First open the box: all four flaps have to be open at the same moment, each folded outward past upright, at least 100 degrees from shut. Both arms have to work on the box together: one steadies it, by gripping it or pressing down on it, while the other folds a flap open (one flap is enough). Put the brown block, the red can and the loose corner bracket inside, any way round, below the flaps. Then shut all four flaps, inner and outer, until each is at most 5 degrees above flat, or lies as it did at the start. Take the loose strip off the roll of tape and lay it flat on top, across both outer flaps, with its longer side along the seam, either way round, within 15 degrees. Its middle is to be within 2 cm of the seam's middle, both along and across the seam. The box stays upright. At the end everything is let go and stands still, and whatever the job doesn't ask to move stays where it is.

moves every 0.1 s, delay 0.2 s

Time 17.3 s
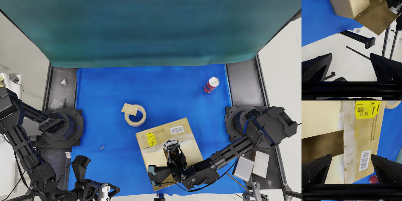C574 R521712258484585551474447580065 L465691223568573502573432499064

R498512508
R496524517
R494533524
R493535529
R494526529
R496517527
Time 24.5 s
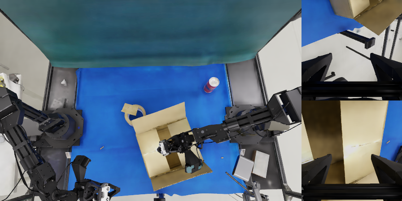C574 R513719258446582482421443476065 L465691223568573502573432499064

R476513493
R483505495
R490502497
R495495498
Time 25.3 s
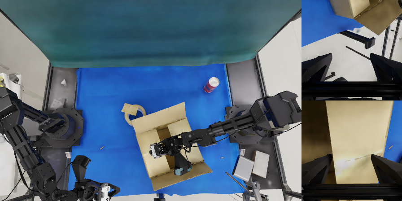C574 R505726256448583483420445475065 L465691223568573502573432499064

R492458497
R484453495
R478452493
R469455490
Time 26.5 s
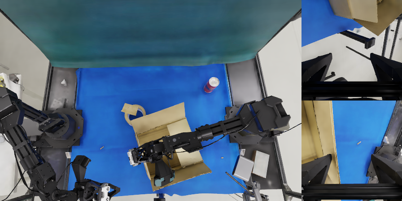C574 R485701250447583483421444475065 L465691223568573502573432499064

R487499494
R489499494
R489499495
R489499495
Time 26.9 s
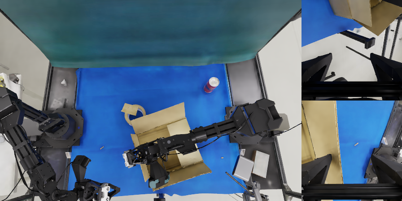C574 R481701249447583483421444475065 L465691223568573502573432499064

R489499495
R493498495
R495496496
R497496496
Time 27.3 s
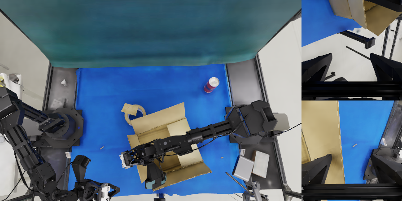C574 R478703248447583483421444475065 L465691223568573502573432499064

R498496497
R498496497
R498496497
R498497497
R498498498
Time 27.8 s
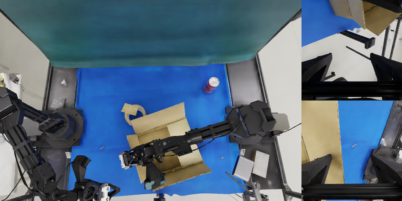C574 R477702247447583483421444475065 L465691223568573502573432499064

R499499499
hold
hold
hold
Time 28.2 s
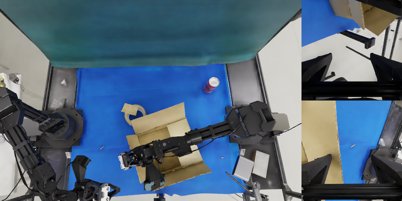C574 R477702247446583482421444476065 L465691223568573502573432499064

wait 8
R511490500501501499500
R523481499501502497500
R533471498500502497500
R526474499
R528478499501503498500
R533481498501505497500
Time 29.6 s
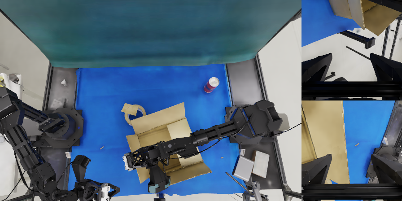C574 R483697246449584484419446477065 L465691223568573502573432499064

R540479496501506496500
R530483496501503498500
R530485497501504497500
R534486499501506497500
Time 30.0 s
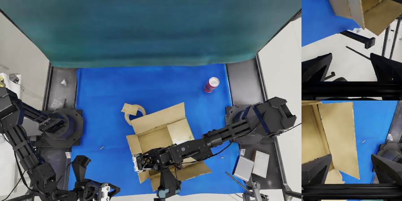C574 R493691245451586487415450482065 L465691223568573502573432499064

R541483498502506496500
R530487497501503498500
R530489498501504498500
R534489500501506497500
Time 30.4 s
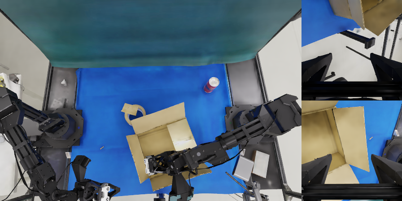C574 R504686243454588491413453488065 L465691223568573502573432499064

R541486497501507497500
R530490498501504498500
R530491498501504499500
R534491500500505499500
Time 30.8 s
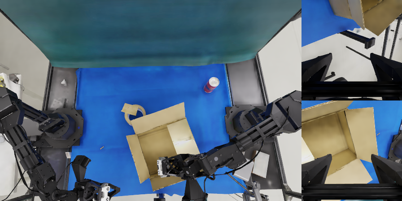C574 R515681242456589494411455494065 L465691223568573502573432499064

R539489499500506498500
R529493498501503498500
R529494498500503499500
R533494499499505499500
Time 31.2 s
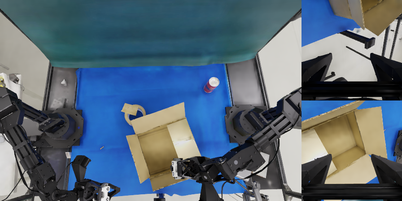C574 R526677240456590496410456501065 L465691223568573502573432499064

R540491497499505499500
R529496498
R529497498500502499500
R533498499499503499500
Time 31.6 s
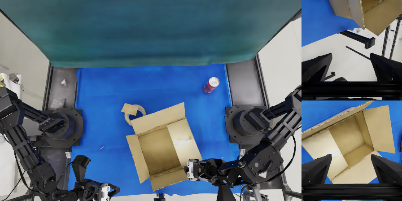C574 R536673239457590496410457507065 L465691223568573502573432499064

R539496497498503499500
R528498498
R528500499499501498500
R532502500499503498500
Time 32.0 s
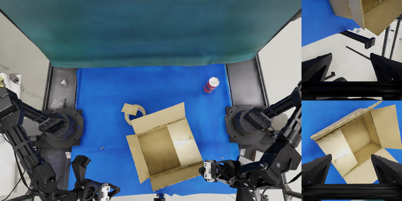C574 R549670237457590494410457512065 L465691223568573502573432499064

R539501498498502498500
R528502497
R528504498499500498500
R532506499499501498500
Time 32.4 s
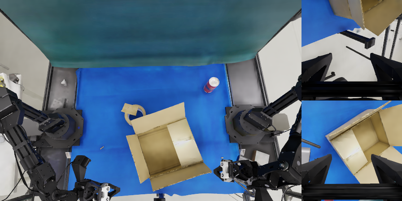C574 R561668236458590491410459516065 L465691223568573502573432499064

R539506498498500498500
R527506498
R527508499500499498500
R530510500499500497500
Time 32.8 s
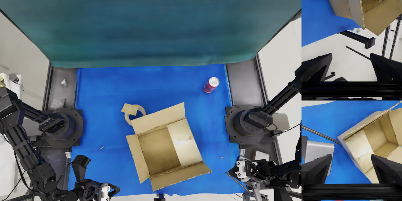C574 R573667235459590486409462519065 L465691223568573502573432499064

R538511498499498496500
R527510498500498498500
R527512499501497497500
R531515500501498497500
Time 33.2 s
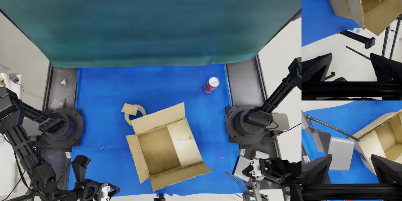C574 R584668235462591482408466520065 L465691223568573502573432499064

R537516499500497496500
R526514499501497498500
R525516500502497498500 L513498507501497501500
R528520501502498497500 L525494513501494503500
